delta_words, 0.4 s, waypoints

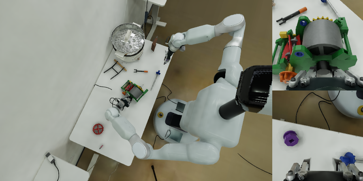R 265 1251 577, -17 97 -17, -19 -20 -96, 47. L -54 1285 235, 45 71 54, 72 7 -69, 28. Camera 1336, 0 97 23, 100 0 0

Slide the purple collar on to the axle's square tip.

R right 33 up 8 away 50 tipaway 11 ccw 19 tipright 5 open 1 L right 0 close 28
